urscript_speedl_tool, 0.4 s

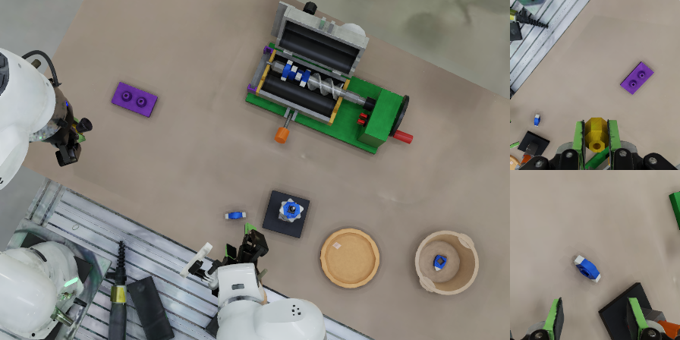R -28 1243 1, -5 76 64, 59 -49 63, 59. L -294 981 174, 0 100 0, -31 0 95, 23. Camera 1325, 0 99 11, 100 0 0

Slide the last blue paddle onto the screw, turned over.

speedl(in_tool([-0.002, -0.013, 0.046, -0.02, 0.03, -0.13]), a=5) # right
rq_move(85) # right
speedl(in_tool([0.000, 0.000, 0.000, 0.00, 0.00, 0.00]), a=5) # left
rq_move(255) # left
